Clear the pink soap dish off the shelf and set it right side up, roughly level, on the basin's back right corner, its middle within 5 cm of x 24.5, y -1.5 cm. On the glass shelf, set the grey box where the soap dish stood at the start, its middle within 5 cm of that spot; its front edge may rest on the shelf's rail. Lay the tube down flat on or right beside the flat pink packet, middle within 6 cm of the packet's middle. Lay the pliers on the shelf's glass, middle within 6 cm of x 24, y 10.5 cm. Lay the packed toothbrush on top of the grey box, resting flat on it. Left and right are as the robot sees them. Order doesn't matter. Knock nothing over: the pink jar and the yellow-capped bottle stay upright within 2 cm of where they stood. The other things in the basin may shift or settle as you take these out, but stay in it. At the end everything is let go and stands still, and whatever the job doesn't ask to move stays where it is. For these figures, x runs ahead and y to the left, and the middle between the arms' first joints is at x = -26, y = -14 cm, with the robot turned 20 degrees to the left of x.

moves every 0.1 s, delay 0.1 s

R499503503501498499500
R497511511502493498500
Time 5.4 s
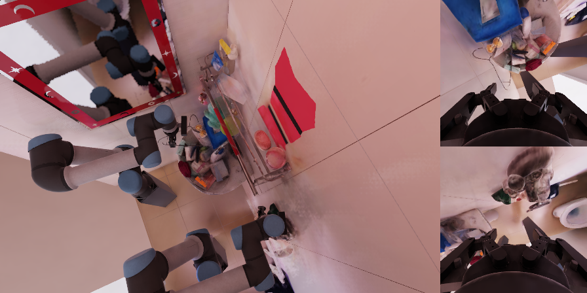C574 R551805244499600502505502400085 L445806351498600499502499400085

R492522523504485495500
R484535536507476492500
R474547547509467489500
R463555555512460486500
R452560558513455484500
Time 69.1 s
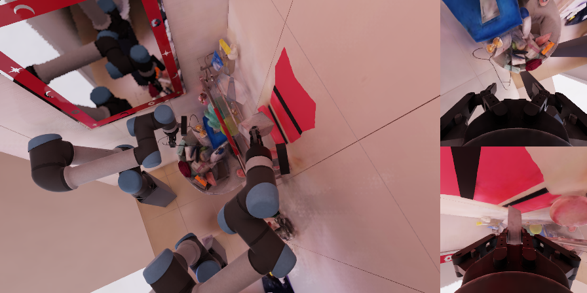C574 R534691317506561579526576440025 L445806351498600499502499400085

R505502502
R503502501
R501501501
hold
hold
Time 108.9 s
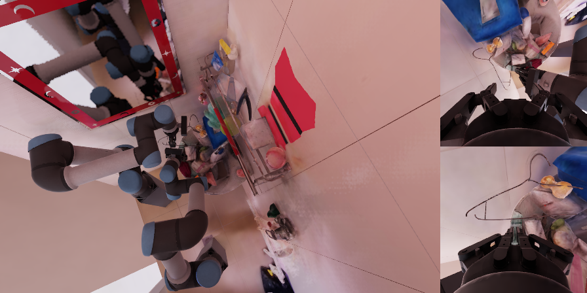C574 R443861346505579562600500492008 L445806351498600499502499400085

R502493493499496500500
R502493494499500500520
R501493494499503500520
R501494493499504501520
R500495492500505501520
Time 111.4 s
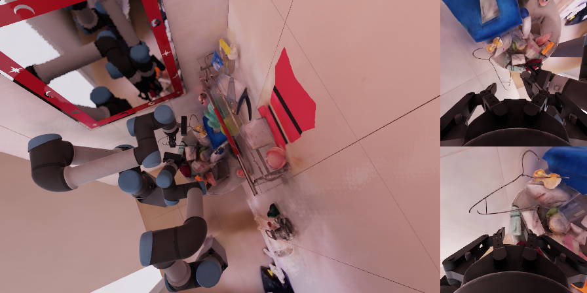C574 R442858339509580560598503481047 L445806351498600499502499400085

hold
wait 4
R499506502500501500500
R499512504500502500500
R499517504
R499520504
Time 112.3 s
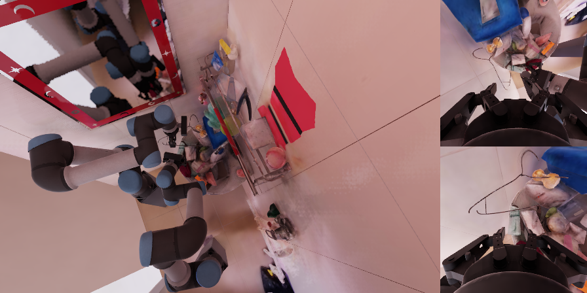C574 R443859339509580560598503480047 L445806351498600499502499400085

R499521503
R499522502
R499518502
R499514501
R499510501
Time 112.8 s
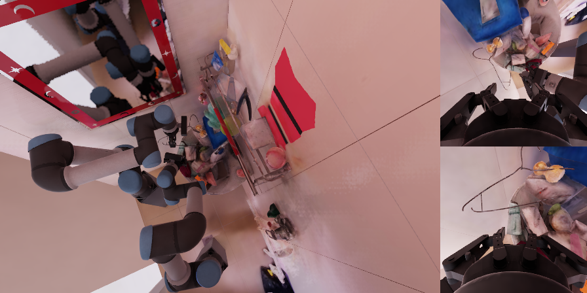C574 R443864339510580560598503479047 L445806351498600499502499400085

R499506500
R499504500499500500460
R499503500499500500460
R499503500499500500460
R499503500
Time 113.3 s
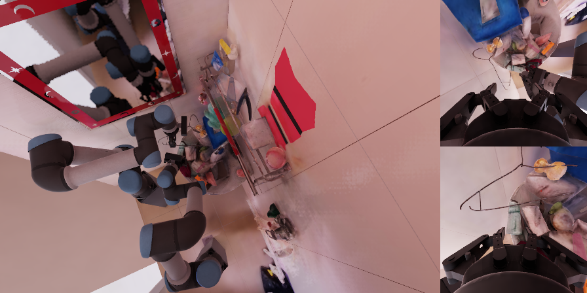C574 R443866339510580559598503479035 L445806351498600499502499400085

R499502501500500500465
R499502500500500500465
R499502500500500500465
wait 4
R497497497494500502490
R494492495489500503490
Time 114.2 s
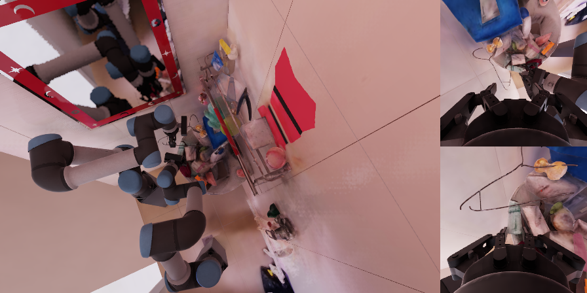C574 R443866340510580559598503479035 L445806351498600499502499400085

R494491495488500503490
R492489492489500503490
R490488489491500502490
R489488486493500502490
R490489488495500501490
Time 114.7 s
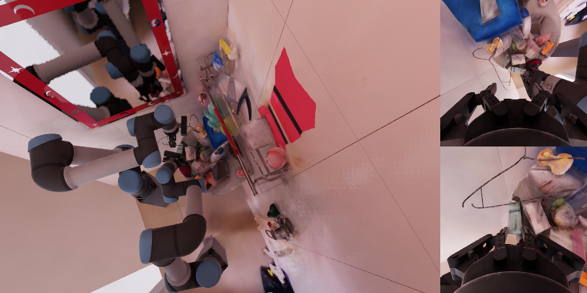C574 R440864337508586550598503479035 L445806351498600499502499400085

R490489486496499501490
R490488485497499501490
R491488483
R493485483
R496482484499500501490
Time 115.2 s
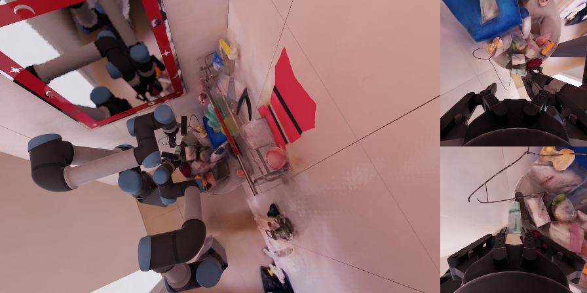C574 R437861332507588546598503479035 L445806351498600499502499400085

R498480485
R499478486
R500477487
R500476487
R501477487499500500490
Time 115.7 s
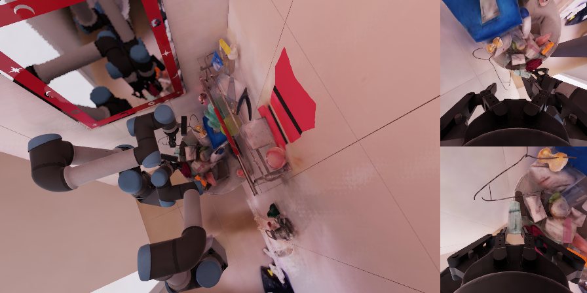C574 R437856328507589546598504479035 L445806351498600499502499400085

R505479487
R509481487499499499490
R513483486
R516485486499498498490
R517485486499497498490
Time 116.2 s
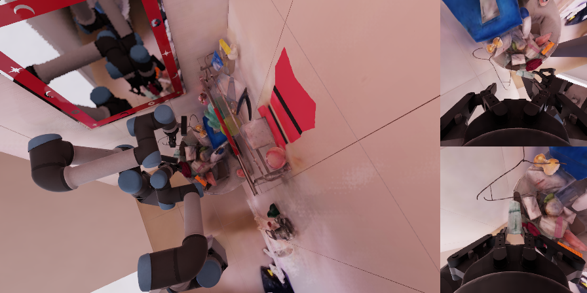C574 R439851324507589545598503480035 L445806351498600499502499400085

R518486487500497498490
R519486487500497498490
R517488489
R517488488
R517488488500498499490
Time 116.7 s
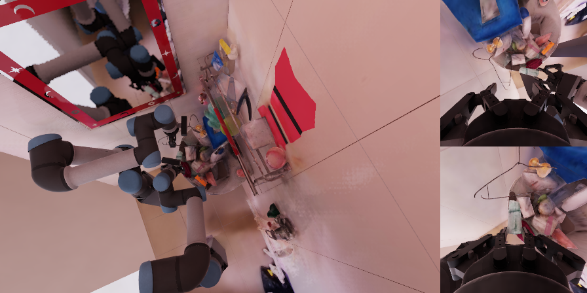C574 R444847321507589544598501482035 L445806351498600499502499400085

R517487487499498499490
R518487487499497499490
R519486487499497498490
R519486487499497498490
R519487487
